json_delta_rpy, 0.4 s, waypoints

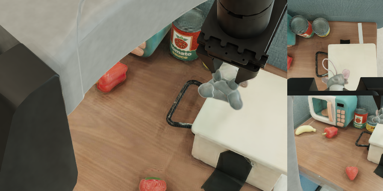R 347 -83 181, 35 0 -94, 3 -100 1, 22. Camera 17 -151 606, 49 28 -83, 50 -87 0

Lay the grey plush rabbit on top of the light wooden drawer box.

{"arm": {"position": {"x": 15.7, "y": -37.1, "z": -20.0}, "rotation": {"roll": 0.8, "pitch": 1.0, "yaw": -2.4}, "grip": 0.15}}
